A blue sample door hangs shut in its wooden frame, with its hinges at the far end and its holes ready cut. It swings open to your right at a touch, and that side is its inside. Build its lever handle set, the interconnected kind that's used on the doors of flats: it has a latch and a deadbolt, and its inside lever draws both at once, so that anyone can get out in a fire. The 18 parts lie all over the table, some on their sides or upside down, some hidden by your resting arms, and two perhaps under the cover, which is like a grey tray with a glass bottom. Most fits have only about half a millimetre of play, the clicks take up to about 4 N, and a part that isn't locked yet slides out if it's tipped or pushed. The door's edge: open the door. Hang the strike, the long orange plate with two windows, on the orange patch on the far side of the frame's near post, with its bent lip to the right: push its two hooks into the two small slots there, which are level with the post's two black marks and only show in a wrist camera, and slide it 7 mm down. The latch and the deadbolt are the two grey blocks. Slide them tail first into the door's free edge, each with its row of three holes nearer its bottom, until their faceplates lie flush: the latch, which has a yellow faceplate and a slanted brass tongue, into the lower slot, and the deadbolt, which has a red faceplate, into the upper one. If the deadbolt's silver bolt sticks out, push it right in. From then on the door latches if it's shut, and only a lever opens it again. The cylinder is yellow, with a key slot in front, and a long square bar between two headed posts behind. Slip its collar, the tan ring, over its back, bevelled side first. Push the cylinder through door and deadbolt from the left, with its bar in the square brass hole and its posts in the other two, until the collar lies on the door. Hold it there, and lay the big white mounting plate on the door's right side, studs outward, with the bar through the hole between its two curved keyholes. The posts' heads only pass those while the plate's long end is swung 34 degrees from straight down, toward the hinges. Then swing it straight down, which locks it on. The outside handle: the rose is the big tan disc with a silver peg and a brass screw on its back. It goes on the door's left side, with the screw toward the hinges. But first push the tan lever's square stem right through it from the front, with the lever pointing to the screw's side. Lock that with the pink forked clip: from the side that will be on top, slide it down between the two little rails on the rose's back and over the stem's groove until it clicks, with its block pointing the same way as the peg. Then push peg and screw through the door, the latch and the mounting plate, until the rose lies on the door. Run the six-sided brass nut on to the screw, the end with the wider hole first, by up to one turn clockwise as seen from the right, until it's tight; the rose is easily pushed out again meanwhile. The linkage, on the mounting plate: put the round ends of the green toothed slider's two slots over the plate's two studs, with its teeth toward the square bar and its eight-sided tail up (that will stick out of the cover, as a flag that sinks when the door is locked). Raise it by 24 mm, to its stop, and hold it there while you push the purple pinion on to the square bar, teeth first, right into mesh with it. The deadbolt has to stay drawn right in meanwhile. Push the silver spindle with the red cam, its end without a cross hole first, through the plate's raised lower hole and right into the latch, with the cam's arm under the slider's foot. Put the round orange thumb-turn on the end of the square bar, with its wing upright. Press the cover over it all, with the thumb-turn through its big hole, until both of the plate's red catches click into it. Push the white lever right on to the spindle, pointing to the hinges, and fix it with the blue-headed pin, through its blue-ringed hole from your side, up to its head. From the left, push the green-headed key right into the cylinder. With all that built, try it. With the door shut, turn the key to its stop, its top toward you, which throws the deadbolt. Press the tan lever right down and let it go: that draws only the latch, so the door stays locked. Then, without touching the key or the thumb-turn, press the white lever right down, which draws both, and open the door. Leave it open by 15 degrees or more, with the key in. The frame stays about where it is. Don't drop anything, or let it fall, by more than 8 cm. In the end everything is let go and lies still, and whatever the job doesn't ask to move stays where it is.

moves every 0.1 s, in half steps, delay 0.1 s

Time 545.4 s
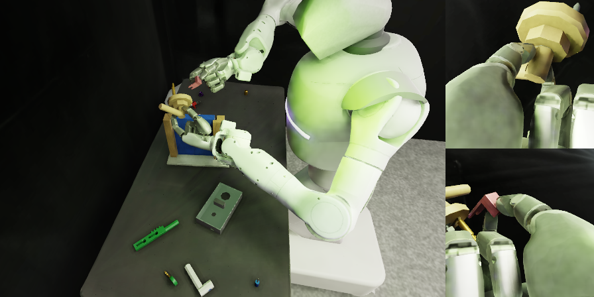C546 R479607430463485408572433482007e555586533 L464628415456443569430570513017e566645332

R502506494
R496504499e499518502
R494506500e499520502
R494508500
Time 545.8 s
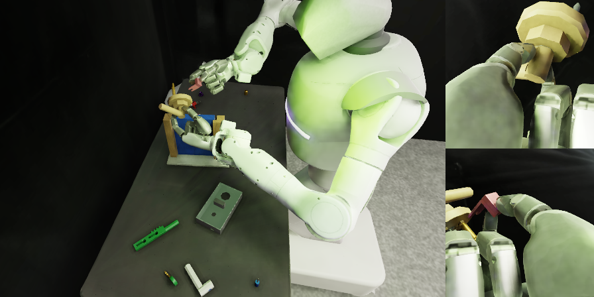C546 R479608429464485408573433483007e554588533 L464628415456443569430570513017e566645332

R494504500
R496504501
R496506499
R496506499
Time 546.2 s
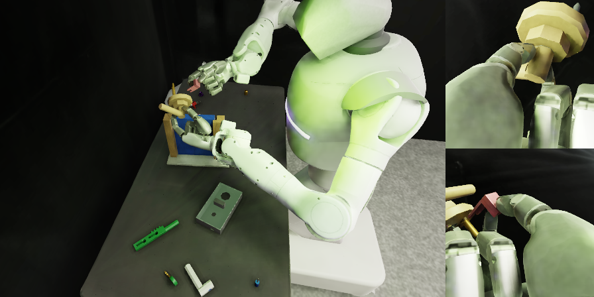C546 R478609429464485408572433482007e554589533 L464628415456443569430570513017e566645332

R496506499
R494506498
R494504498e500516500
R496504501e499516502
